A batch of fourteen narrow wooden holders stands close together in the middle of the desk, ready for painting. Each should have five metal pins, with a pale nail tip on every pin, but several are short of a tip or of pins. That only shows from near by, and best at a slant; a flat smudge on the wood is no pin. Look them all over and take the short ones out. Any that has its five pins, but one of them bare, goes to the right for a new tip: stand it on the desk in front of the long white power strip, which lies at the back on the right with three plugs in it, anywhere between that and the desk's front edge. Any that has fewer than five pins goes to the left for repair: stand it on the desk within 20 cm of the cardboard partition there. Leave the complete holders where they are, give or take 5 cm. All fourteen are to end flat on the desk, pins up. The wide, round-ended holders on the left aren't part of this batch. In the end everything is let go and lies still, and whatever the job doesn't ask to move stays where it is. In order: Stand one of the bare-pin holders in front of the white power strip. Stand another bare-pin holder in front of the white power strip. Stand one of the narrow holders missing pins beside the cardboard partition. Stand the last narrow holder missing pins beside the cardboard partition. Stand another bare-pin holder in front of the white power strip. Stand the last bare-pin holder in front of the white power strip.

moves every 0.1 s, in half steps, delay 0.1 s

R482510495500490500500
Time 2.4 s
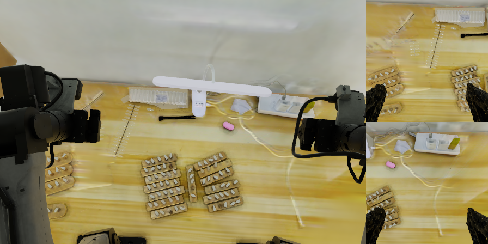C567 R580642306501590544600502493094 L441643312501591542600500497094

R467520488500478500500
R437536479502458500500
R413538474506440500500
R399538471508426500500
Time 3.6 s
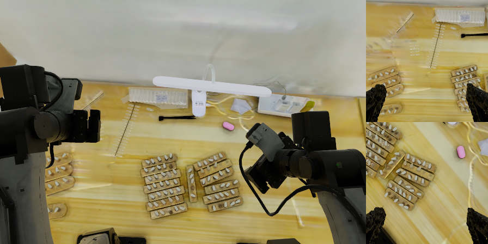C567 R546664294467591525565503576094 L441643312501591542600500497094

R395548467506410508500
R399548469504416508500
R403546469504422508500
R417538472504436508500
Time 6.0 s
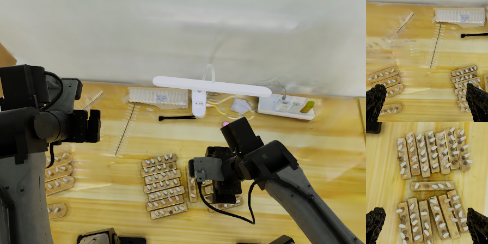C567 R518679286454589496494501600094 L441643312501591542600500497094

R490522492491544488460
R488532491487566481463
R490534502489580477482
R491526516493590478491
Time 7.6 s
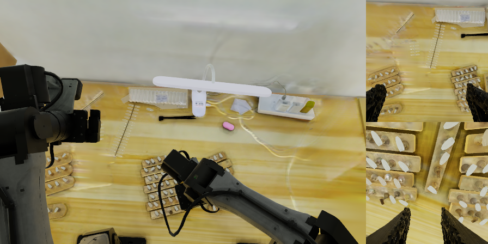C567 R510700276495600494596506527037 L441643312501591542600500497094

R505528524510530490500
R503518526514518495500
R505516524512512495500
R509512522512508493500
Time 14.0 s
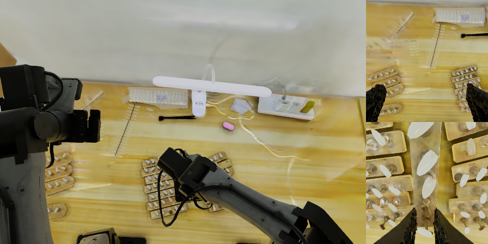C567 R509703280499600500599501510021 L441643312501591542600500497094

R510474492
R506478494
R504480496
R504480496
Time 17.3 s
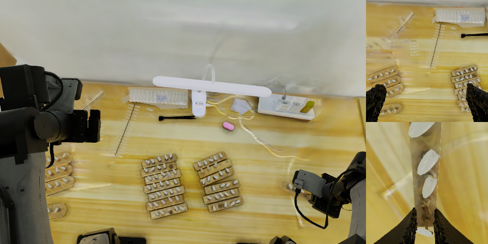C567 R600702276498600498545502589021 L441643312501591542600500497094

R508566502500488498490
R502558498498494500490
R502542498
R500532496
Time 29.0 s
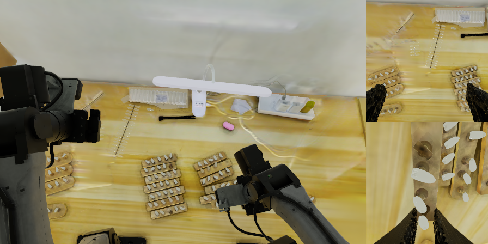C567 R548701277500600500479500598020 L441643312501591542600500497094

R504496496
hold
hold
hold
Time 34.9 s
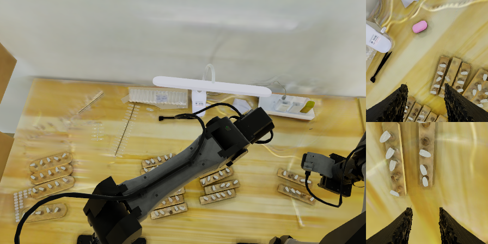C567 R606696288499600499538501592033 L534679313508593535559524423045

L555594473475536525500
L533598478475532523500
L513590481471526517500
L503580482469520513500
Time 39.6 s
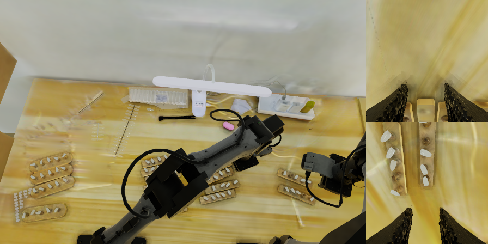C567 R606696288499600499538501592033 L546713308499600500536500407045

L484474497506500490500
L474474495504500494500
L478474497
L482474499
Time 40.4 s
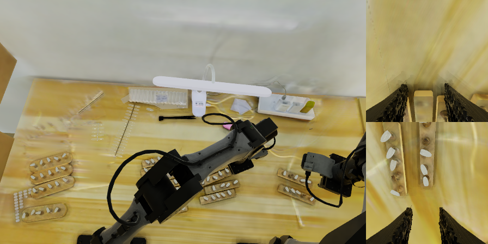C567 R606696288499600499538501592033 L543713306502600501536500407045

L486488501498500506500
L488488501498500506500
L488488501
L490488502
L492490504
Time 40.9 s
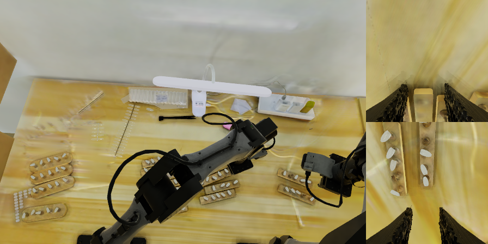C567 R606696288499600499538501592033 L542713306501600500537500407045

L496492504
L498496502
hold
hold
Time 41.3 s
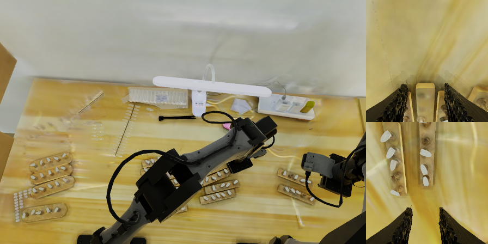C567 R606696288499600499538501592033 L541712306500600499537500407045

hold
L500498502502502500493
L500500502502502500493
L502500502502500500486
L502500502500500500486
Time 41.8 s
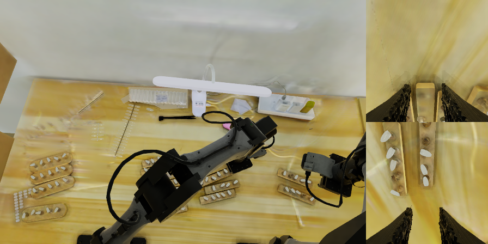C567 R606696288499600499538501592033 L541712306499600499536500407036

L502500500500500500486
L502500500500500500486
L500500500500500500487
L502500500500500500488
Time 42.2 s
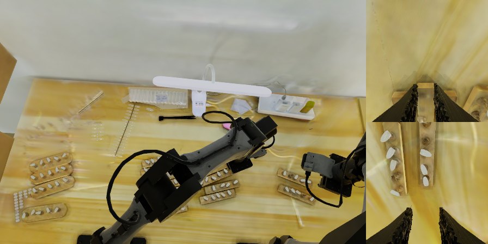C567 R606696288499600499538501592033 L541712306500600499536500407021

L500500500500500500493
L500500500500500500493
L500490500502500500493
L500480500504500500490
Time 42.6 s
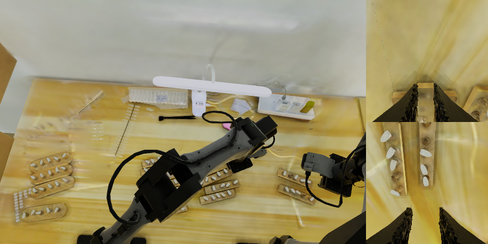C567 R606696288499600499538501592033 L541712306500600499536500407021

L502460502510500498490
L502440504516500499490
L506422506516500499490
L510402504514498497490
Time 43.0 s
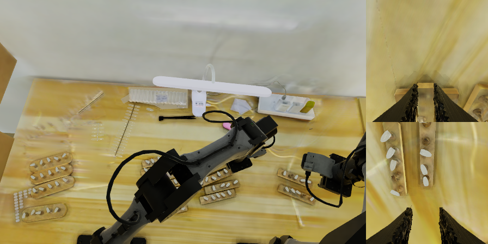C567 R606696288499600499538501592033 L541711307497600501536502407021

L512400505512498493490
L504412500512498495490
L496430496508496498490
L498436494508496496490
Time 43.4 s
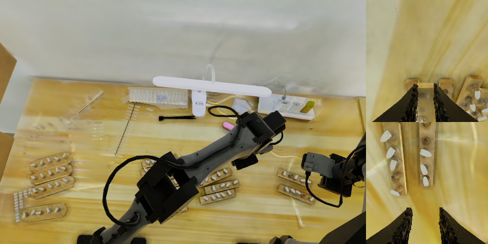C567 R606696288499600499538501592033 L543703308498600505535505406021

L502444496508496494490
L500456496506496494490
L500458496506496494490
L502458498508496494490
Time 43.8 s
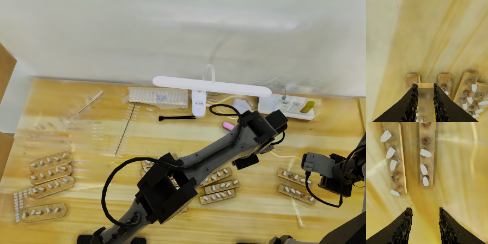C567 R606696288499600499538501592033 L542700308497600505535506406021

L504458498508496492490
L506458500508496492490
L506460500506498492490
L504470500506498494490
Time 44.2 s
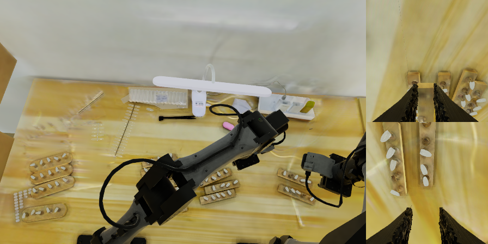C567 R606696288499600499538501592033 L542698307498600506536507407021

L500484500
hold
L498508500
L498510500
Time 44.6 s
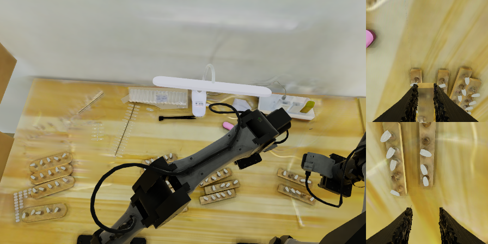C567 R606696288499600499538501592033 L543694308501600509537508407021

L498510500
L498510500
L498510500
L498510500
L498510498
L500508500
L500506500
L502504502
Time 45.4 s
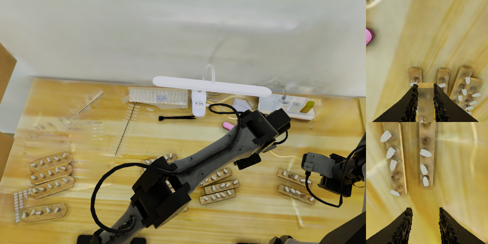C567 R606696288499600499538501592033 L543694307500600509537508407021

L502504502
L502504500
L502504502
L502504502
L502504500
L502504500
L502504502
L502504500
L502504502
L482504503
L462504506502500500490
L428500509504500500490
L409474520510500492490
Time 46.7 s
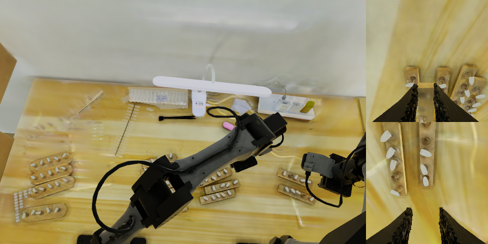C567 R606696288499600499538501592033 L539700305495600506536507407021

L384456535513498487490
L370454542513498485490
L358466541519500487490
L350476537523504489490
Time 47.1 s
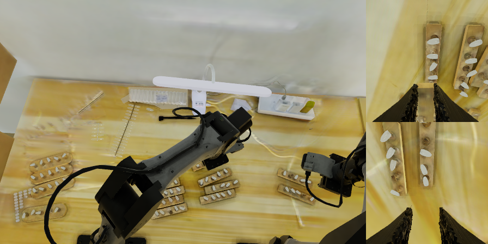C567 R606696288499600499538501592033 L517698308496600507540508409021

L350480535524506491490
L354478539524508491490
L352478543520508493490
L350482539514510495490
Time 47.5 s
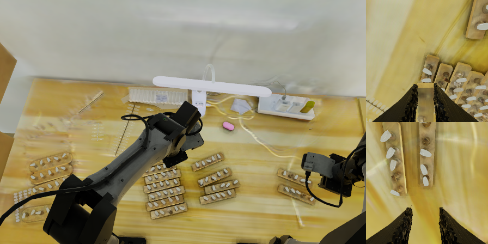C567 R606696288499600499538501592033 L489698311497599512544512411021

L348484535510510494490
L348486529506512494490
L353488523496514494490
L357488521486516491490
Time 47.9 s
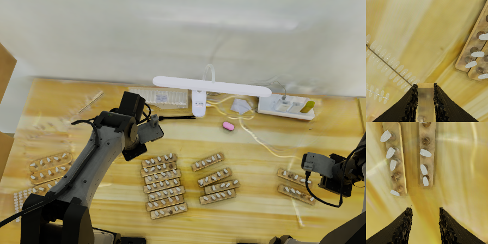C567 R606696288499600499538501592033 L460698316495599515549515414021

L357488521480518491490
L357492521474518491490
L357494509478518491490
L360496503482516489490
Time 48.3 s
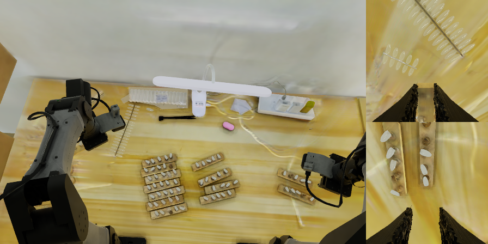C567 R606696288499600499538501592033 L432698322495600507550509414021

L362494500489514487490
L364494504491514488490
L378500504493514488490
L392508503495514488490
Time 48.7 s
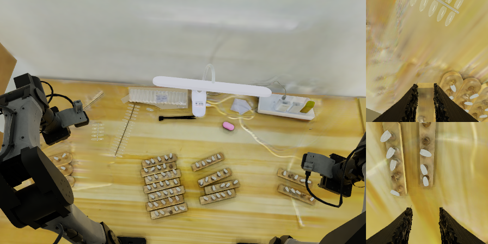C567 R606696288499600499538501592033 L404698325494600503550505414021

L424526498495512488490
L444542497495512488490
L478552497497510488490
L494554502498508490490
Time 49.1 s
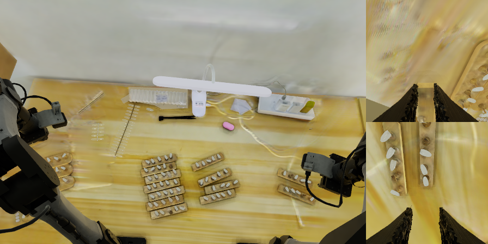C567 R606696288499600499538501592033 L389704325496600499548501412021

L502540506502506492490
L506538504502504492490
L506528500502502492490
L508520500502502492490
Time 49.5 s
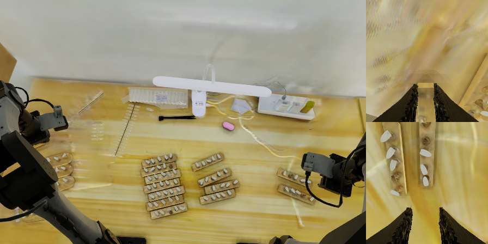C567 R606696288499600499538501592033 L388709325496600499546501411021

L508512500502502492490
L508510498502502490490
L508510498500502490490
L510510496500502490490
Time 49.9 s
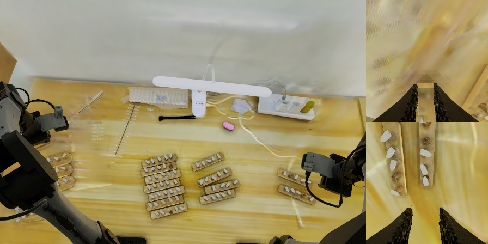C567 R606696288499600499538501592033 L388710326496600500546502411021

L508510496500502492490
L506506496500500494490
L506502496
L504502498
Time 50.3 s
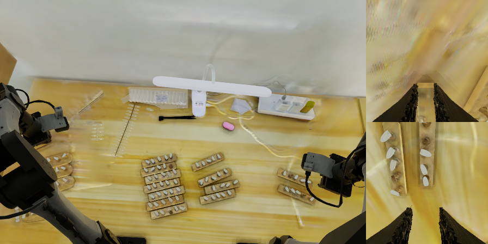C567 R606696288499600499538501592033 L389711325499600501546501411021

L504502498
L502502496
hold
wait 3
L500498498498500500514
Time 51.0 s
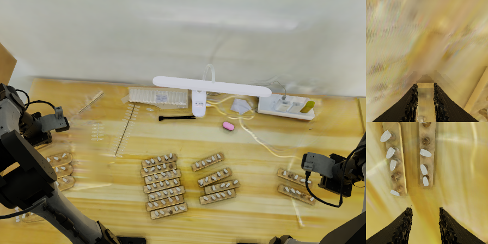C567 R606696288499600499538501592033 L389711325500600501546501411021

L500498498498500500514
L500498498498500500511
hold
hold
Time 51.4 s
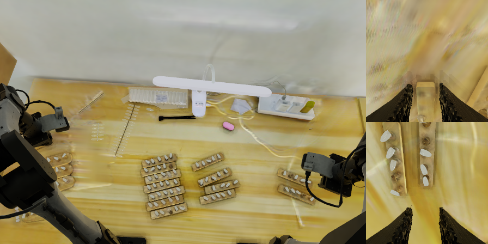C567 R606696288499600499538501592033 L389712325500600500546501411034

hold
L500482502
L502466504
L504436506502500502507
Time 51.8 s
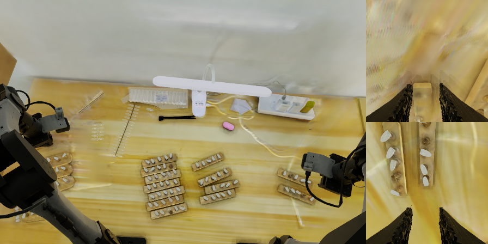C567 R606696288499600499538501592033 L390711325501600499546499411034

L506410510504500502507
L548402498504502502500
L591402488
L641422473504506502500
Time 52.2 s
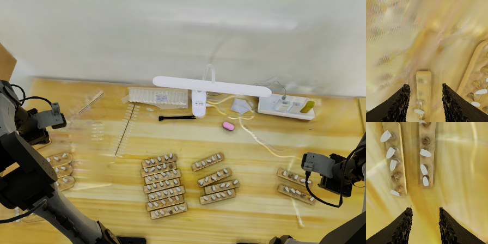C567 R606696288499600499538501592033 L391704325501600498545498411040

L666446466504506502500
L670470462
L662482468508498504500
L655484477512496507500
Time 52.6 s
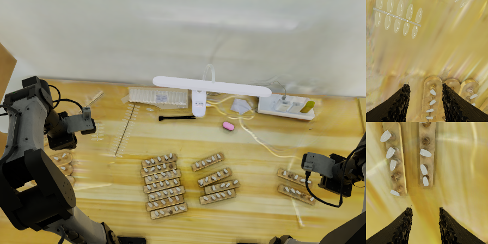C567 R606696288499600499538501592033 L419698317502600494537493407040

L653484483516496507500
L653484487518496505500
L655488483518494505500
L657490483518492503500
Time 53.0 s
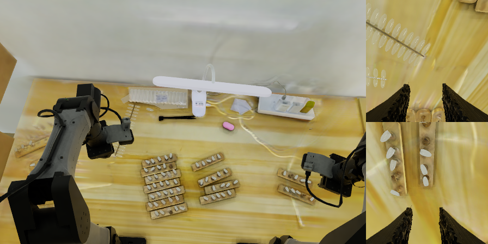C567 R606696288499600499538501592033 L446698310500600492531492405040

L657490481518492501500
L657490481518490499500
L659490481518490497500
L663492482516488497500
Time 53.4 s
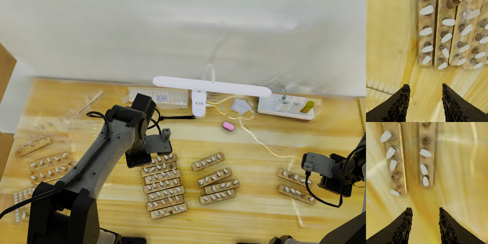C567 R606696288499600499538501592033 L473698304497600493524494403040

L667492484514488495500
L673494490514488493500
L675494490514488493500
L673494486512490491500
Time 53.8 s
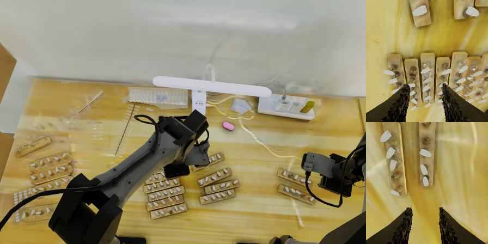C567 R606696288499600499538501592033 L499699297496600495520496402040

L673492486512490491500
L659492483508490492500
L645492479506490494500
L621494478504492496500
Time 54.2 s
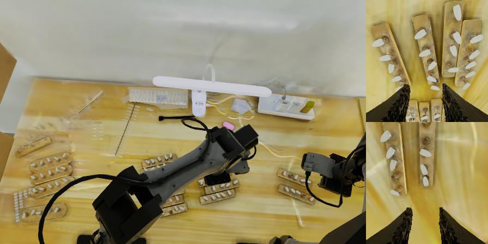C567 R606696288499600499538501592033 L526700294498600499518499402040

L603496477504492496500
L577504482502492498500
L561514487502494498500
L534520494502494498500
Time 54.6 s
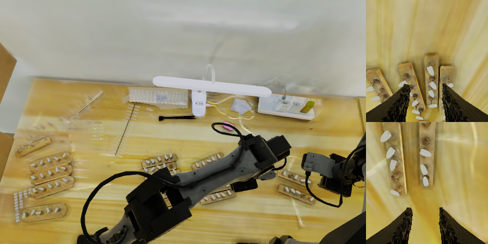C567 R606696288499600499538501592033 L542702290498600499518499402040

L522520497502494496500
L516508499504496494500
L518504501504496494500
L518504501504496494500
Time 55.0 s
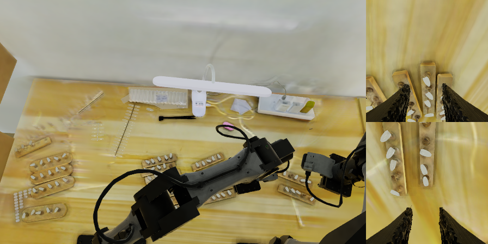C567 R606696288499600499538501592033 L544704290496600498520499402040

L518504501504498494500
L518502501504498492500
L518502501504498492500
L516502501504498494500
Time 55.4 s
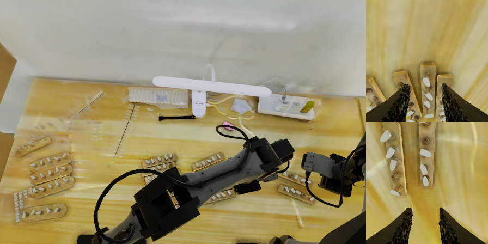C567 R606696288499600499538501592033 L544705290497600498520499402040

L512500501504498496500
L508500502
L502500504
L500500504
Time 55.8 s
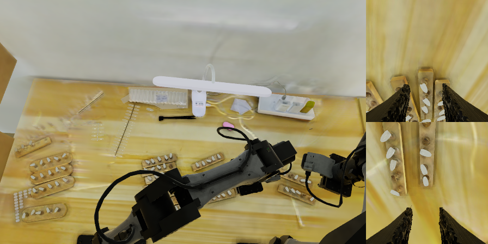C567 R606696288499600499538501592033 L546705289499600500521500402040

hold
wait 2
L508500502500500500494
L516500505500498500494
L516500505
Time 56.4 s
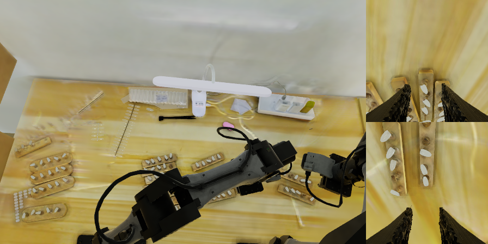C567 R606696288499600499538501592033 L546705289499600500521500402037

L514496505
L508492500
L508490500
L504492500
